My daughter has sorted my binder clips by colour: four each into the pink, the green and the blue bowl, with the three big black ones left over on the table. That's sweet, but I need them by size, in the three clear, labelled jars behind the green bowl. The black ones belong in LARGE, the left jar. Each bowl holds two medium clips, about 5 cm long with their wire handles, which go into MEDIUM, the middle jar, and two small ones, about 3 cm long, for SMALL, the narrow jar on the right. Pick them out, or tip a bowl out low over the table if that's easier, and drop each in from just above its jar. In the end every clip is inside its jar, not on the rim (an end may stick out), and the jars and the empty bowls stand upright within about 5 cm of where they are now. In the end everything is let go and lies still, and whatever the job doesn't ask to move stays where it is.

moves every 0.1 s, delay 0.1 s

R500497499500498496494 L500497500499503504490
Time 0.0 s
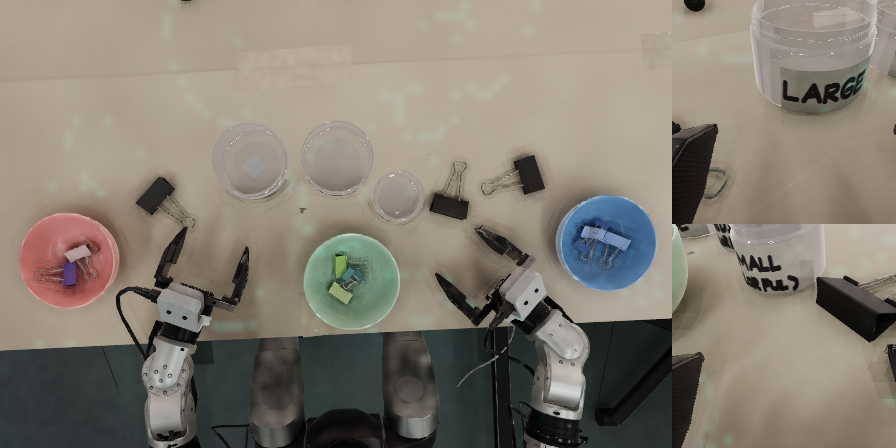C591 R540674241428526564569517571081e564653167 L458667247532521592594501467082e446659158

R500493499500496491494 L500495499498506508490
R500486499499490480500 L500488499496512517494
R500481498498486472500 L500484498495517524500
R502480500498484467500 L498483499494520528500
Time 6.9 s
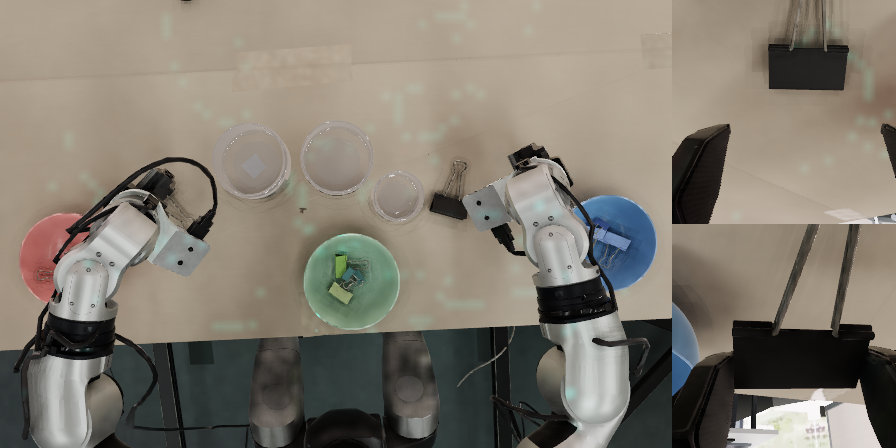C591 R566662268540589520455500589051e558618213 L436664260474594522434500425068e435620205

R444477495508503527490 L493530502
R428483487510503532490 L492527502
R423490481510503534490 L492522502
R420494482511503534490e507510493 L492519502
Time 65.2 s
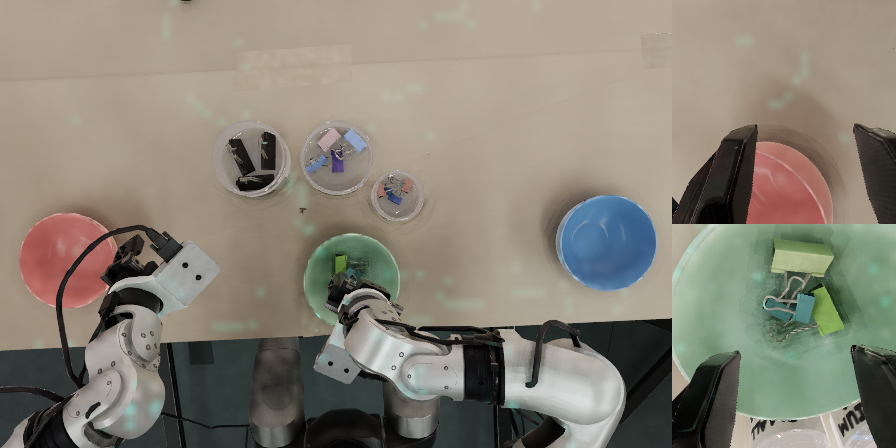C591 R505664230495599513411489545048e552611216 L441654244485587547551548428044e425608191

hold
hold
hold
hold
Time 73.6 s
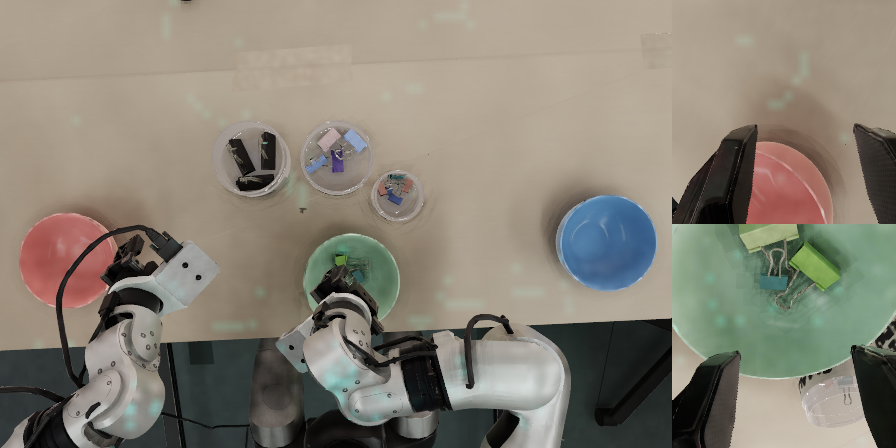C591 R504659230514597518442493581049e539611220 L441654244485587547551548428044e425608191

R500514497500506502500
R500509501e500501500
R498504501e499497500
R499501498
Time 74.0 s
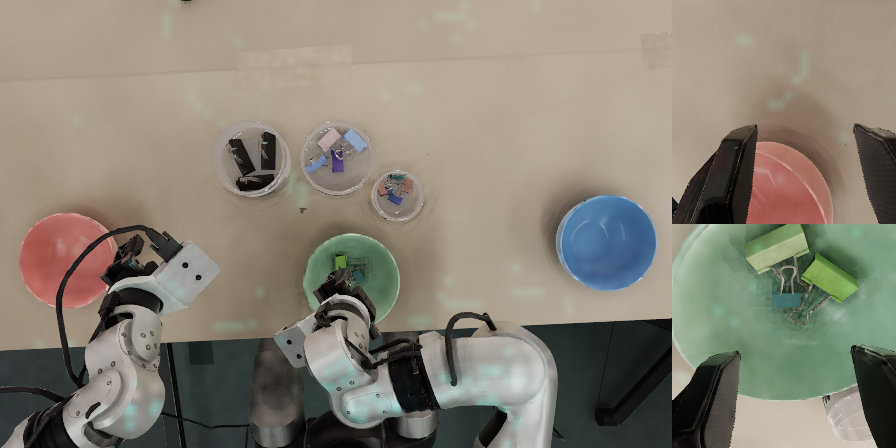C591 R505662229514597518447492584049e537612220 L441654244485587547551548428044e425608191

R499502499
hold
hold
hold
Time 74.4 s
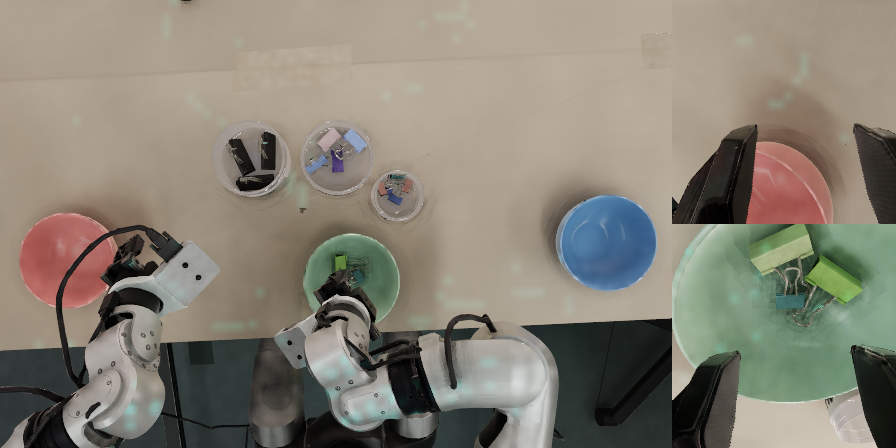C591 R505663229514597517447493584049e537611220 L441654244485587547551548428044e425608191

hold
hold
hold
hold
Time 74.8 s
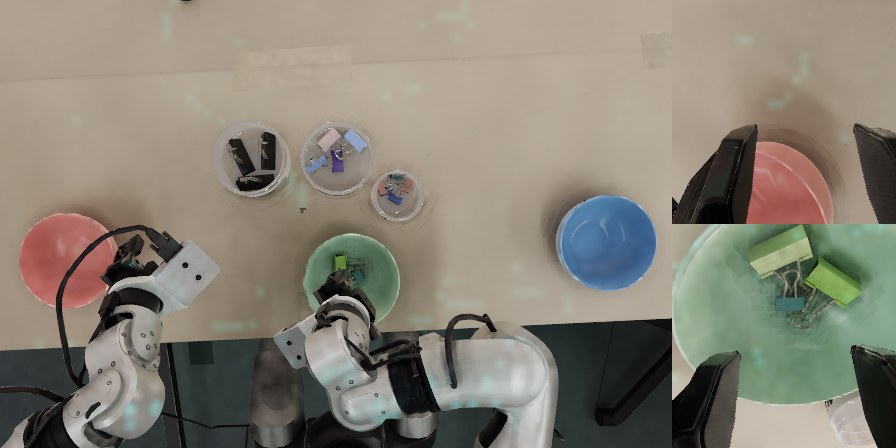C591 R505663229514598517447493584049e537612220 L441654244485587547551548428044e425608191

R501505501499500504484
R502511501497499508484
R502518502495499513492
R501521503495497516500
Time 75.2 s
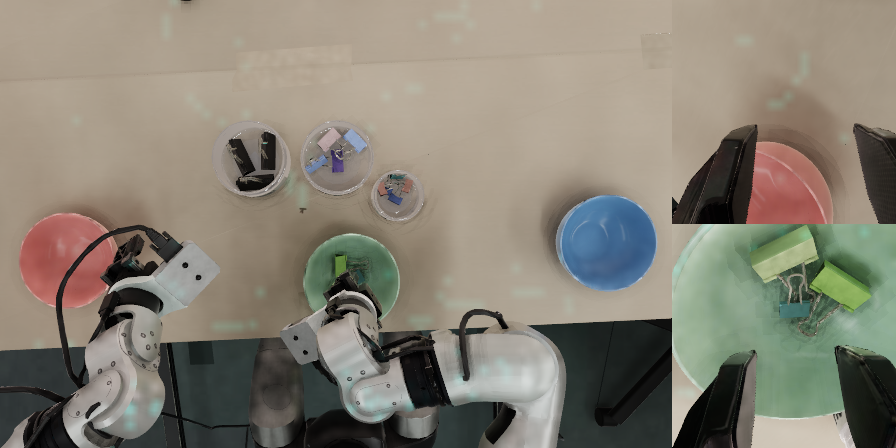C591 R506667229506599512449493586033e542616219 L441654244485587547551548428044e425608191

R498518504498497512500e521517492
R496514505501497507500e508509496
R495514502500498502500
R499517501
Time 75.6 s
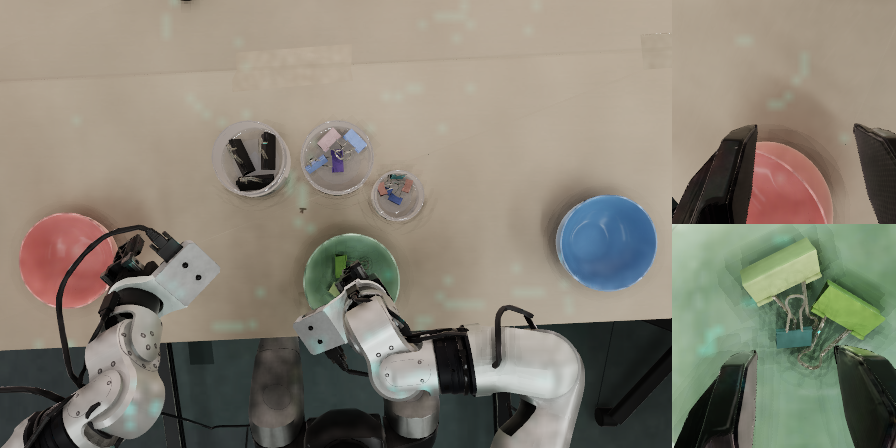C591 R506673230495599511449488585033e548622217 L441654244485587547551548428044e425608191

R499514500
R499511500
R499505500
R499504499
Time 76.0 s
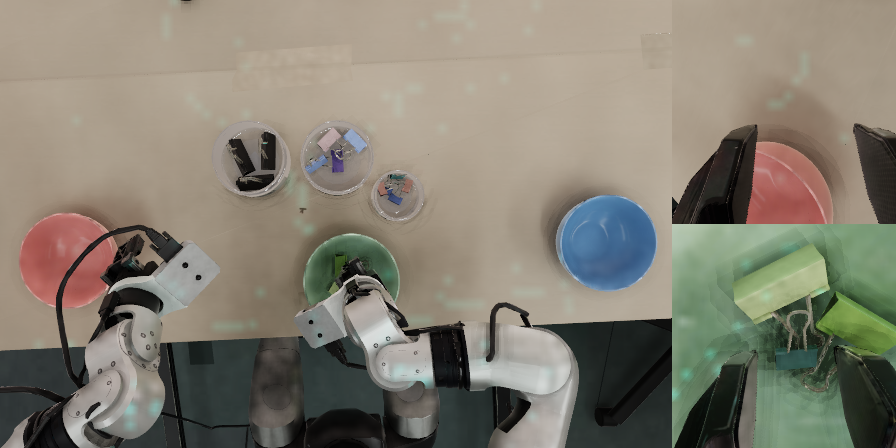C591 R506677231495599510449489585033e548624217 L441654244485587547551548428044e425608191

R500502498499499500466
R500502498499499500466
R500491497499499500479
R501481496499499500480
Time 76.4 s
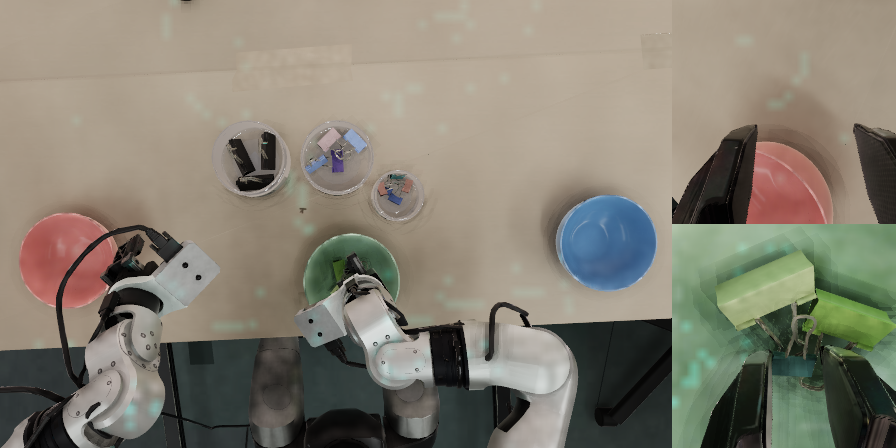C591 R506677231495599510449488585020e548623217 L441654244485587547551548428044e425608191

R500464495499499500480
R499454494
R498461494
R499474494
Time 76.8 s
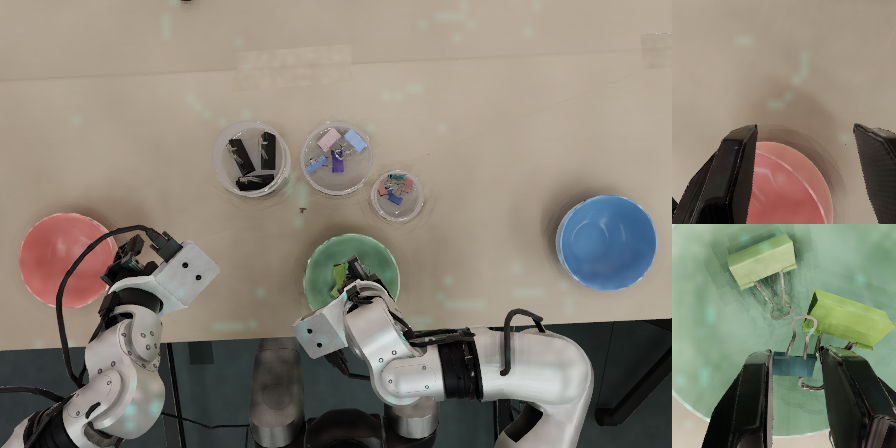C591 R506663230495599511448488585020e548616218 L441654244485587547551548428044e425608191

R500488496
R500494498
R499498498
R499498499
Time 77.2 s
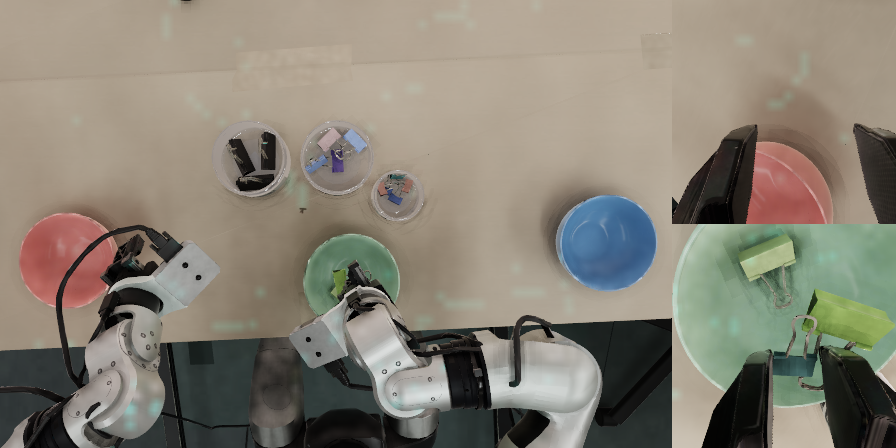C591 R506661230495599509448490585020e548613218 L441654244485587547551548428044e425608191

R499498499
R499498499
hold
hold
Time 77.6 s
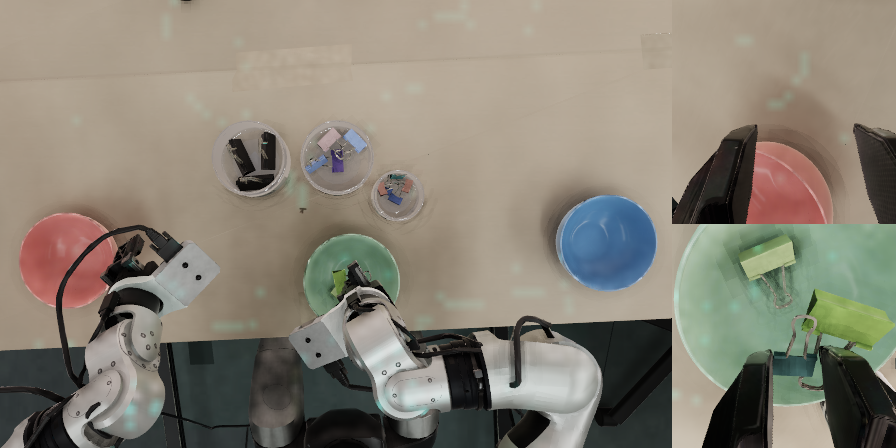C591 R506660229495599509448490585020e548614218 L441654244485587547551548428044e425608191

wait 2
R500508500
R501516501
R502526502
R502531503
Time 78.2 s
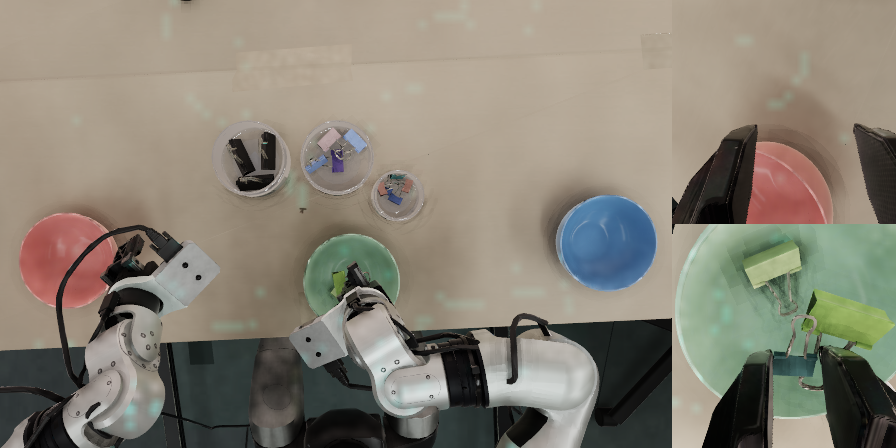C591 R506663229495600508448490585020e548616218 L441654244485587547551548428044e425608191

R501528504
R500524505
R500518505
R501516504
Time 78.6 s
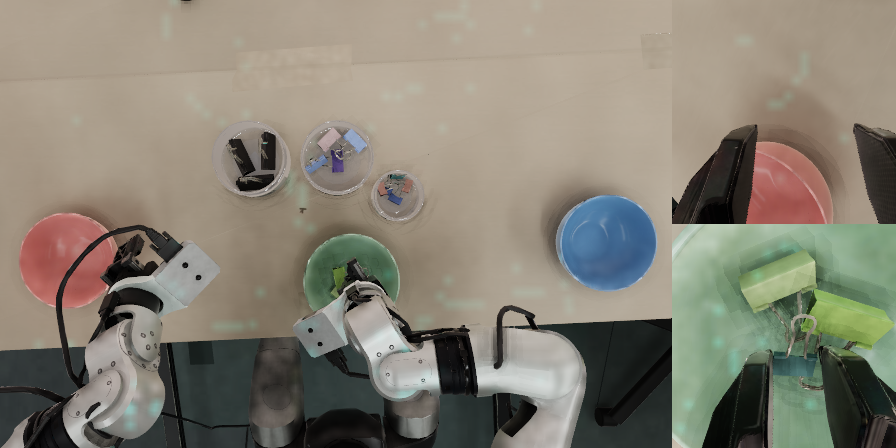C591 R505674229495600508448490585020e548622217 L441654244485587547551548428044e425608191

R501510503501500500514
R501505502501500500512
R501503500500500499509
R500502501
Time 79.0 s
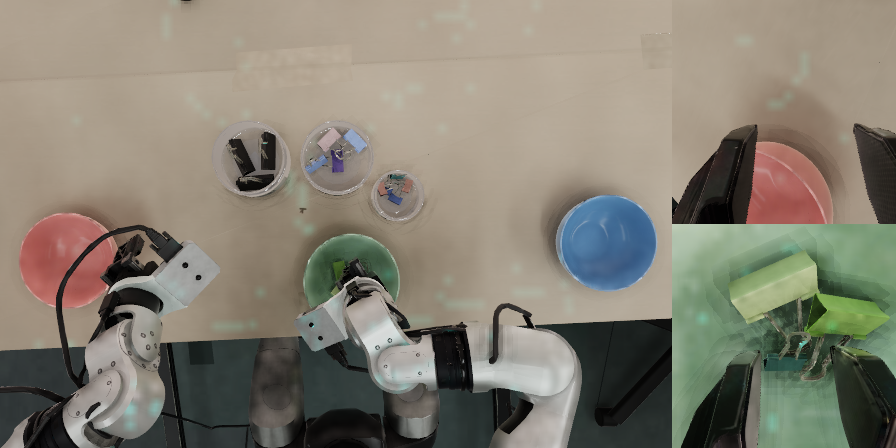C591 R506676230495599509448489585031e548623217 L441654244485587547551548428044e425608191

R501502501
hold
R502492500
R502483499
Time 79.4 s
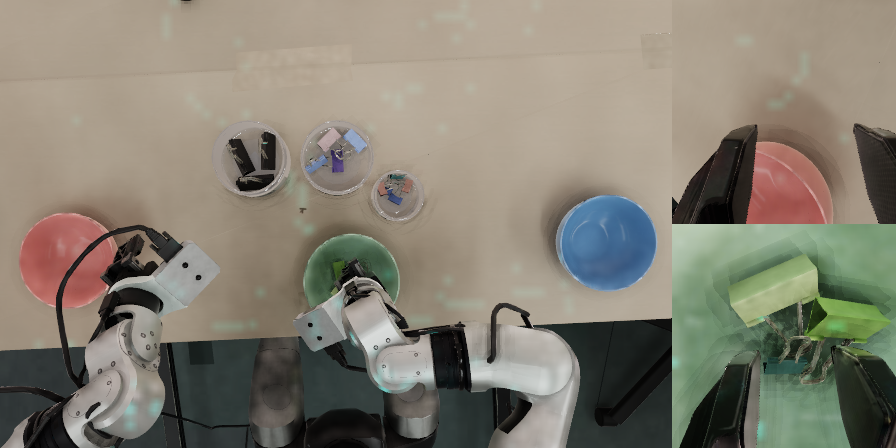C591 R506675230495599510448489585031e548622217 L441654244485587547551548428044e425608191

R501469495
R501461492
R501467493
R501478493
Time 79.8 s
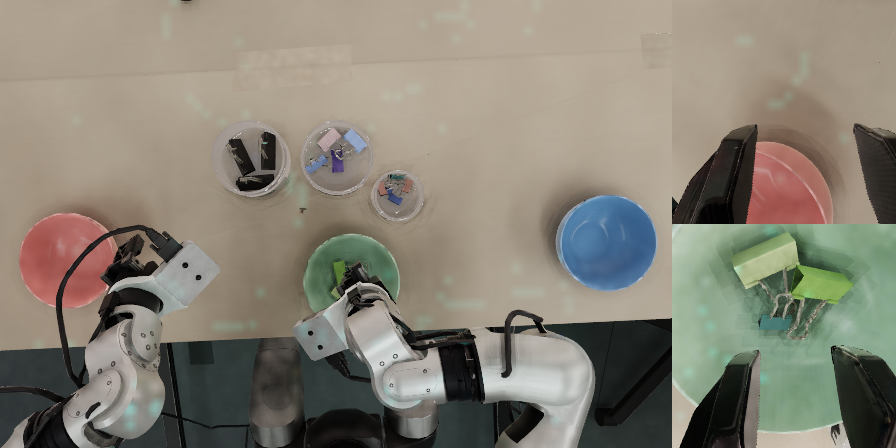C591 R506665230495599511448488585031e548616218 L441654244485587547551548428044e425608191

R499488495498496499519
R498492496498492497519e497483500
R493493495497482493510e491479502
R490495493495476490500
